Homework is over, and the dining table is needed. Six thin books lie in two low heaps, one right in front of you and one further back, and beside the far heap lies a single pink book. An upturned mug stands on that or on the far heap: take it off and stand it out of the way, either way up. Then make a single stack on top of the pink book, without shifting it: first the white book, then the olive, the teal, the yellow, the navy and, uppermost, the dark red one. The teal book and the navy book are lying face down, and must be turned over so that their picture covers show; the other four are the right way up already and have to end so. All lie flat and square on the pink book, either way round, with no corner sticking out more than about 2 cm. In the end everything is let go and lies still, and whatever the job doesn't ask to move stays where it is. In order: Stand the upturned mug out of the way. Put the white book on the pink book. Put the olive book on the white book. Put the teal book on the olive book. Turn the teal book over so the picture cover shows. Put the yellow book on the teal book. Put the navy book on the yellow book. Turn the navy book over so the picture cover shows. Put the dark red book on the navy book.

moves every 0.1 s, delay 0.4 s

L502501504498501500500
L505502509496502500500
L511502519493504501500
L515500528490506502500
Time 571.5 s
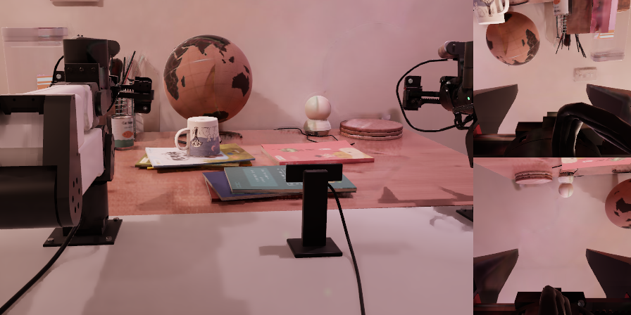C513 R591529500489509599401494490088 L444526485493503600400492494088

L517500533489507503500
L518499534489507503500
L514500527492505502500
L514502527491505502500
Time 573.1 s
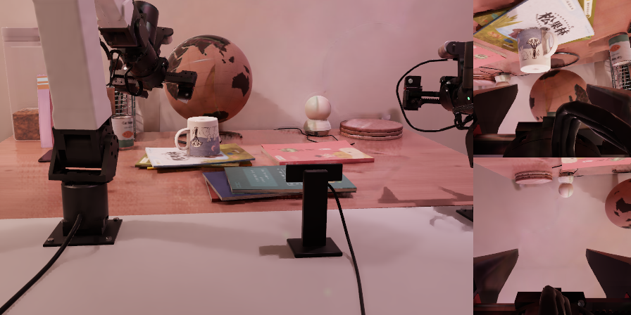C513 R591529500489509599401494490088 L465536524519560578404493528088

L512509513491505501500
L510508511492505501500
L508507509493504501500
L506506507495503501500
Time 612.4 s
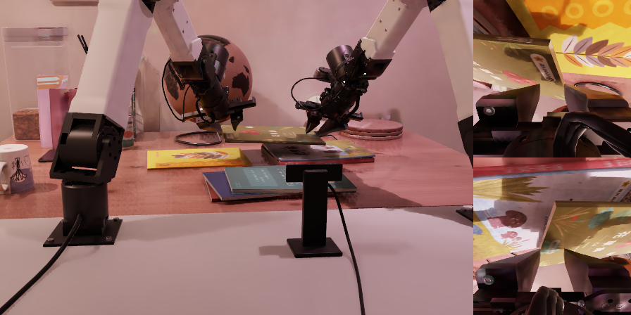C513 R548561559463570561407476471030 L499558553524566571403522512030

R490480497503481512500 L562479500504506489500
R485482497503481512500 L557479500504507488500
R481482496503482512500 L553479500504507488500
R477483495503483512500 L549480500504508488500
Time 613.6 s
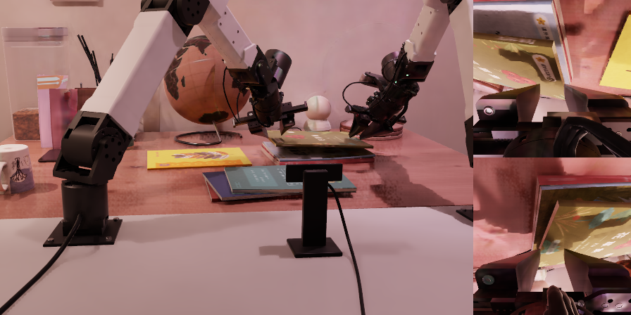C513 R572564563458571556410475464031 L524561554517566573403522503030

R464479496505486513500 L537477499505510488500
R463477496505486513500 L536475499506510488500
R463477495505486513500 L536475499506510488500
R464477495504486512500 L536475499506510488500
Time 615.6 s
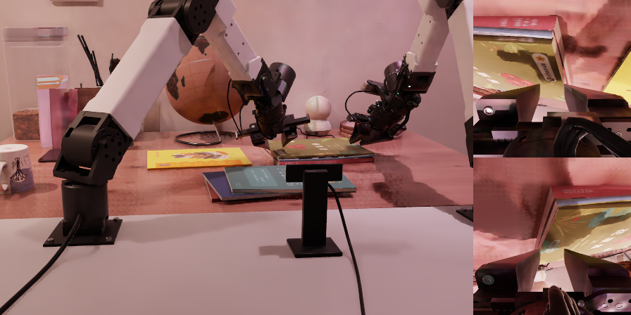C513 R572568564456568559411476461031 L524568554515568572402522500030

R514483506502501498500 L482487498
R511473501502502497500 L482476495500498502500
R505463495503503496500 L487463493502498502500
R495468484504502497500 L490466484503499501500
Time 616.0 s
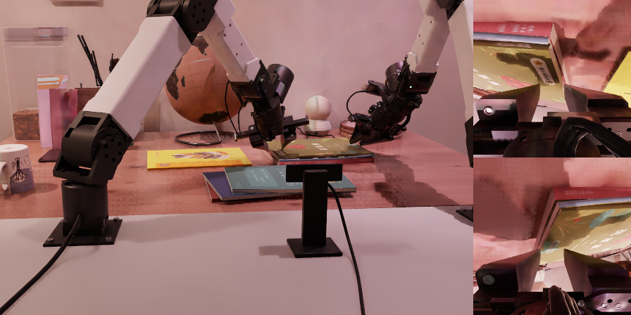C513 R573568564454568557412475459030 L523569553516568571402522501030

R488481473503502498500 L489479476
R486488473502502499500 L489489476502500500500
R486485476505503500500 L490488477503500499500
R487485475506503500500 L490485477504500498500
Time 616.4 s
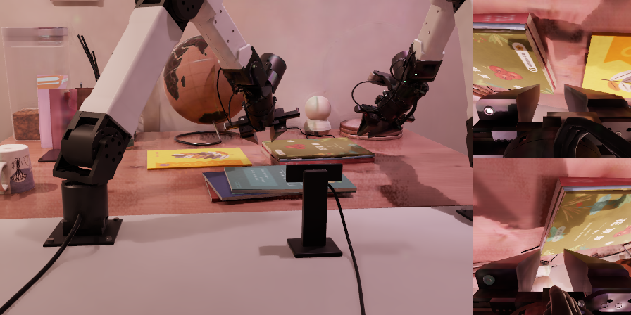C513 R576561560459570558410479463030 L516561548512570570402518498030

R485486473506503500500 L490486476504500498500
R490486487505502500500 L494487488504500497500
R490486487505502501500 L494488487504499497500
R488487480505502501500 L492488480504500498500
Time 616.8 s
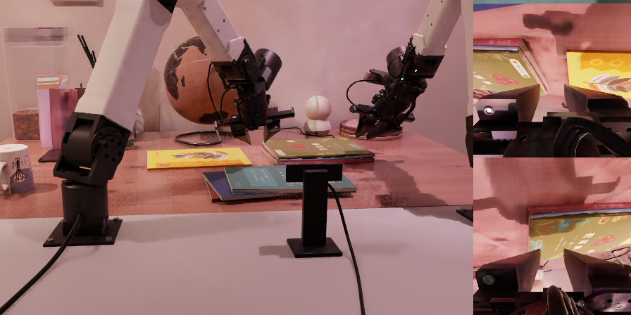C513 R571562546462573557408480465030 L511562535510572568401515499030

R484487473505502500500 L490488475504500498500
R489486486506502501500 L495488487504500497500
R490486486506503501500 L494488487504499497500
R487487479505503501500 L492489480504499498500
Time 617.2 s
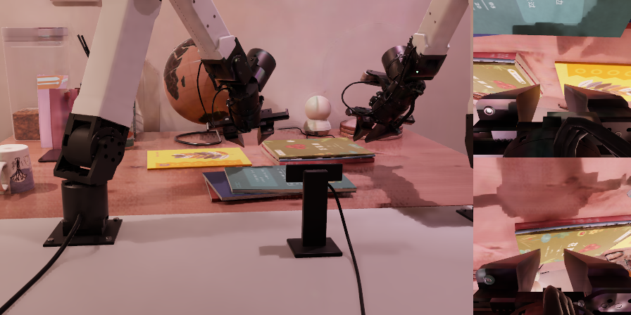C513 R567561536464573558407481467030 L507561525510572568401514500030

R484487473505503501500 L490489475504500498500
R489488485505502501500 L495489487504499498500
R490488486505503501500 L495489487504499497500
R487488479505503501500 L492490480503499498500
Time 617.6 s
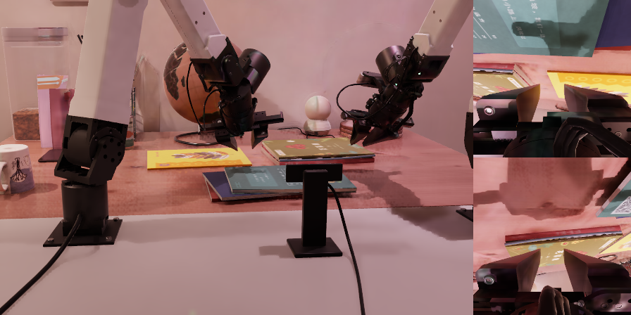C513 R563561525466573560407483469030 L504561516510572569401514501030

R484488472505503501500 L489490474503500498500
R490489484504503502500 L493490485503500498500
R491490484503504502500 L493492485503499498500
R488491477504504502500 L492493479503499498500
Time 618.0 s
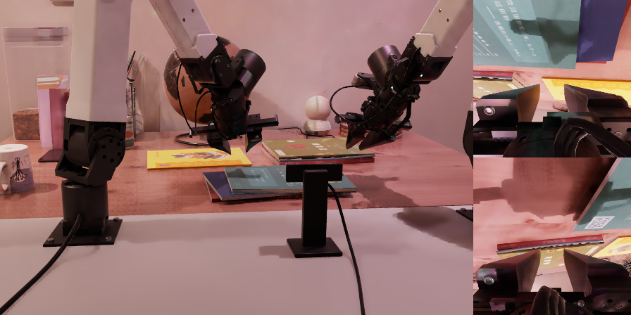C513 R559561515468572561406484470030 L500561507510572569401513502030

R486492473504503502500 L491493476503499498500
R491501482503504502500 L494502483502499498500
R493507490503503502500 L498509490502499498500
R494503497504502503500 L501505497503499497500
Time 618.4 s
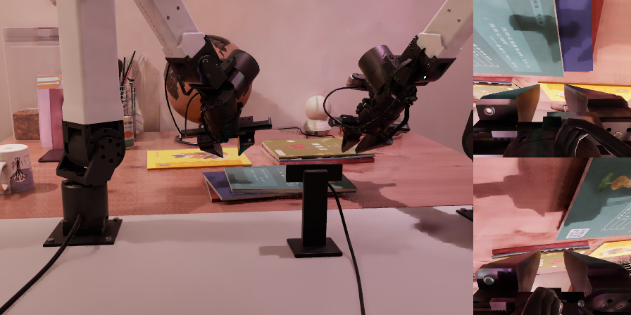C513 R555561505470572562405485472030 L497561497511571569401512503030

R494499504505502504500 L504503504504499496500
R495500507505502504500 L505503506504499496500
R496501506504501504500 L505504506503499497500
R495498506504500504500 L505501506503499496500
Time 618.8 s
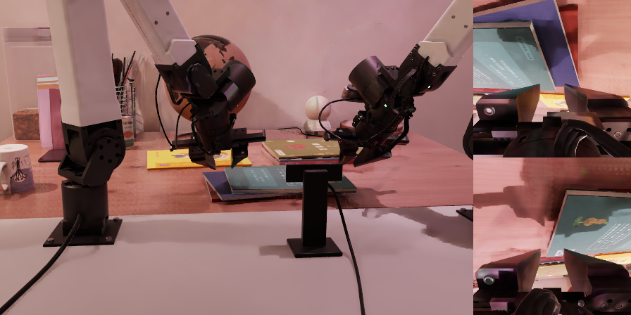C513 R553566497473574562404488474030 L494565490510572568401511503030

R494496507504500504500 L505500506503499496500
R494495506504500504500 L504499505503499497500
R496498504503500503500 L503502503
R497500503503500502500 L503504501
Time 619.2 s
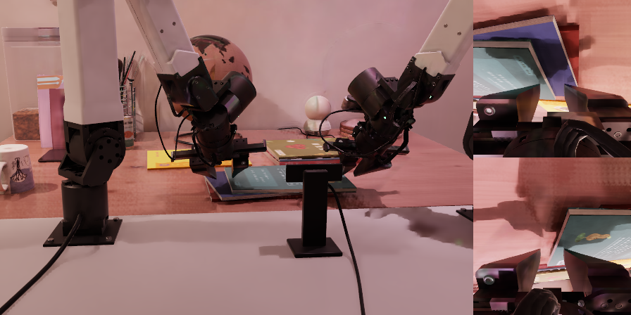C513 R554570497474573563404487475030 L495569491510572569401511503030

R498502502 L503507500
R498501500 L502507498
L501506496497502499500
R500501498 L501506495496503499500
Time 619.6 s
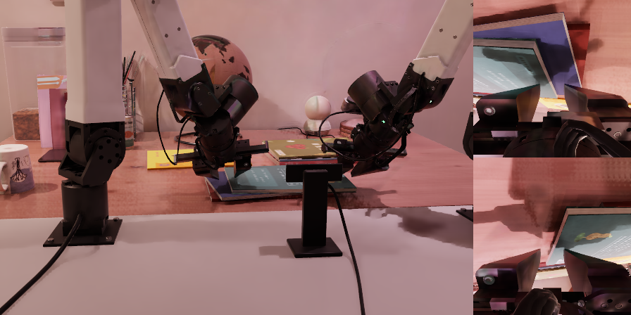C513 R552570499472570566404485475030 L496569493510568573401513501030

R501501498 L500506495496503499500
R501501497 L500506494496503500500
R501501497 L500506494496503500500
R501501497 L500506494496502500500
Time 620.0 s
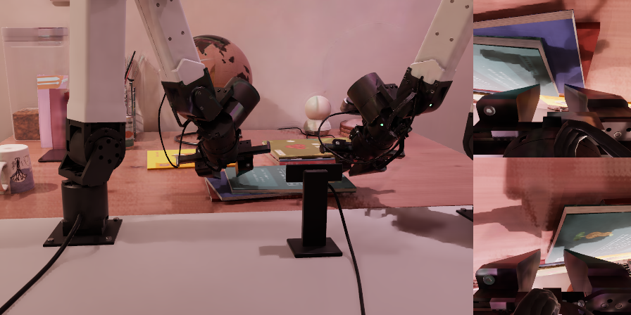C513 R552570500472568568404485475030 L497569494510566574401514501030

R501501497 L500506495496502500500
R501501497 L500506495495502500500
R497501497 L504504495495503500500
R493500496 L508503495496503501500
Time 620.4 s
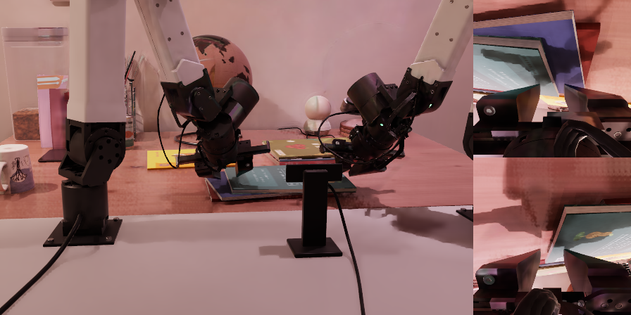C513 R552570500472568568404485475030 L497569494511566574401515501030

R486498495498497502500 L516500496496504498500
R479496494498494505500 L523496496497506494500
R473491493498490510500 L529492496498510489500
R469487492498487513500 L532488498499511485500
R473485493498488512500 L531484499500511485500
R473481493499488513500 L532480499500511485500
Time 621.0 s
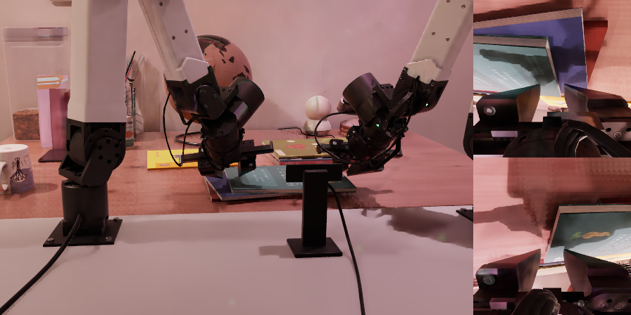C513 R550570500472568568404485476029 L500569493511568573401514502030

R473467494500487514500 L531465500501512484500
R472452496502486516500 L529451502503512483500
R471448498503486516500 L527448503504511483500
R471452498503486515500 L528453503504511484500
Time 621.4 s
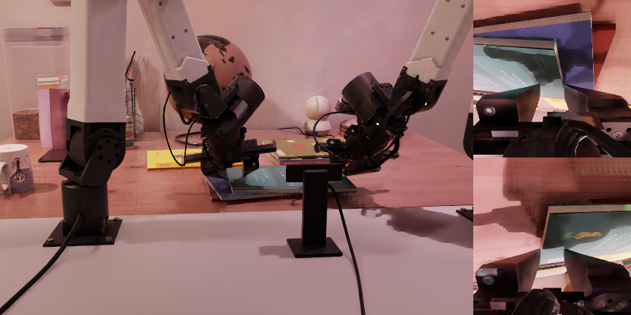C513 R549570499469569565405483473030 L500569492515569571401516505030

R471465496502487513500 L528466501503511486500
R471473495502488513500 L529475501502510487500
R471478495502488512500 L529479500502509487500
R471477496502489513500 L529479501502509487500
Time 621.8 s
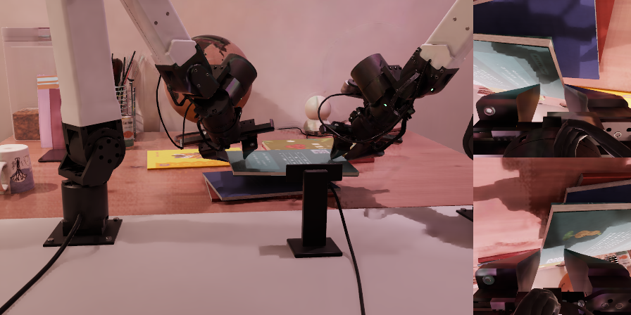C513 R549560499463567564407478470030 L500558493521566572403521509030

R471477496502489513500 L529479501503508487500
R471477496502489513500 L529479501503508487500
R471476496503489513500 L529478502503508487500
R471476497503489513500 L528478502503508486500
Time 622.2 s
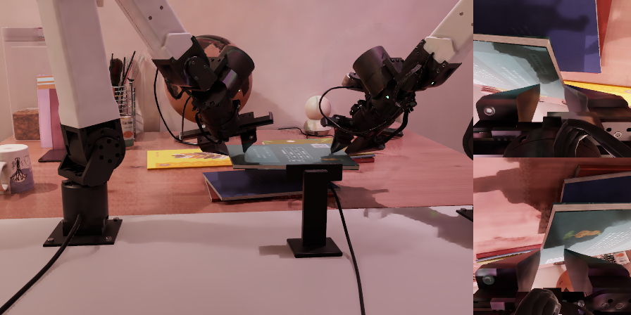C513 R549559499463568564407478469030 L500557493522567571403521510030

R471476497503489513500 L528479502503508487500
R471476500502488513500 L529480505501508487500
R472477503501487513500 L529483508500508487500
R477476514502486513500 L534482518500507486500
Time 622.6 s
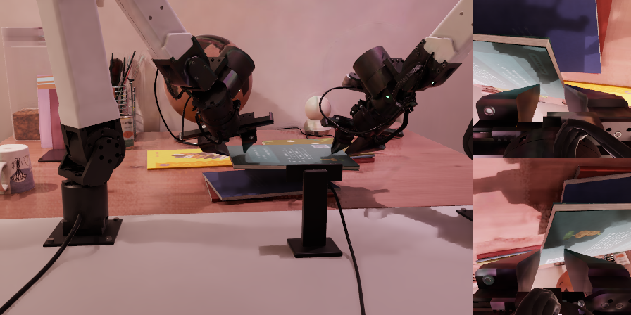C513 R549559499463568563407478469030 L501557492522567571403521510030

R481475523503485513500 L540480527502507486500
R484474530505485513500 L543477532503507487500
R484474532507485513500 L544476534504507487500
R483474527507485512500 L543477529503507487500
R483475527506484511500 L543479528503508487500
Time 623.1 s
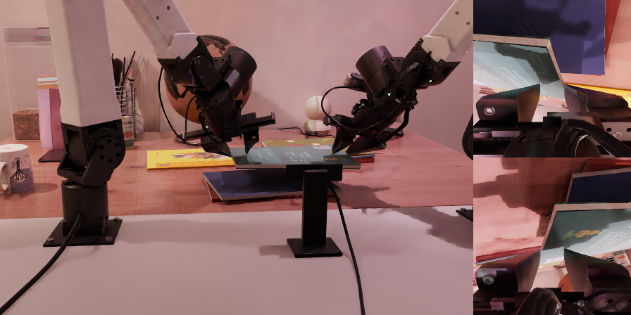C513 R552560504461570560408476468030 L503559498522569569403522508030

R485476529505484511500 L545479530503508487500
R483477525505484511500 L544479527503508488500
R484478524504484511500 L544479528502508488500
R485480526503484511500 L545479531502508488500
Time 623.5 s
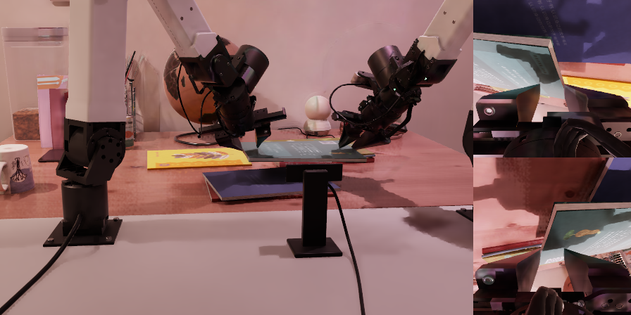C513 R557559517459569560409476466030 L508558510520568570403522506030

R483480521503484511500 L543478527503508487500
R482480520503484510500 L543478527503508488500
R484481524503484510500 L546478530503508488500
R482481520503484511500 L544478527504508488500
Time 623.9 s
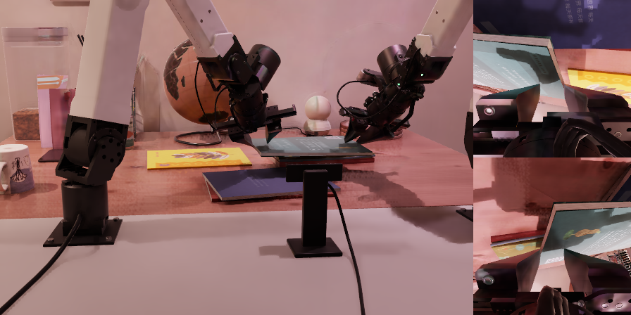C513 R563559530458569559410475464030 L514558521518569570403522503030

R480482517503485511500 L543479524504508488500
R478482515503485511500 L541480522503508488500
R477482513503485512500 L540479520504508488500
R475481509503485512500 L538479516504508487500
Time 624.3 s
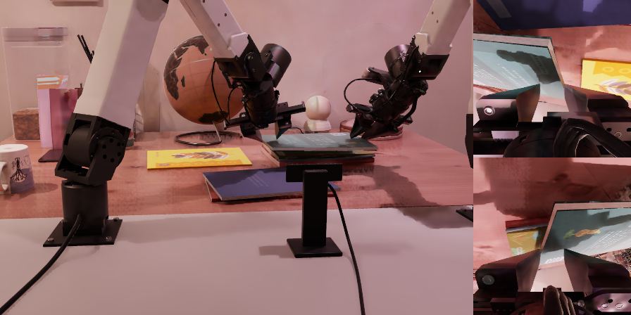C513 R568560541457570557411475462030 L520558531517569571402522502030

R472480502503486512500 L535479509504509488500
R470482500504486511500 L534479508503509488500
R471483501504486511500 L535480508503509488500
R471483502504486512500 L535481508504509487500
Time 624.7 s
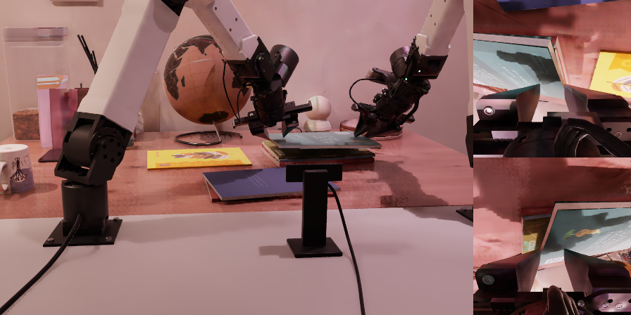C513 R571561549456570556411475461030 L523559539516569571402522500030

R471482501504486512500 L535481507504509487500
R471481501504486511500 L535480508504509487500
R470480499504487511500 L535479506504509487500
R469482497504487511500 L534480504504509487500
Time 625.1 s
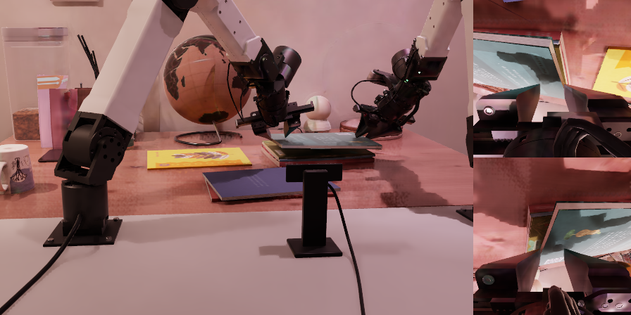C513 R572562551455570555412475460030 L524560541515569570402522500030

R468484497504487512500 L534482504504509487500
R468482497504487512500 L533480503504509487500
R468479497505487512500 L533477503505509487500
R468477496505487512500 L533475503505509487500
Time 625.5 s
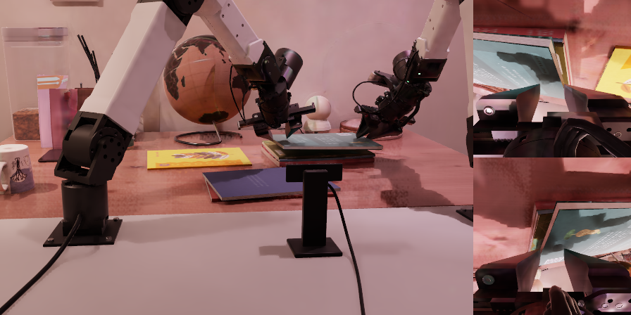C513 R573563553455570555412475460030 L525561543515569571402522499030

R468477496505487511500 L533475503505509487500
R468478496504487511500 L533476502505509487500
R468478495504487511500 L533476502505509487500
R468478495504487511500 L533476502505509487500
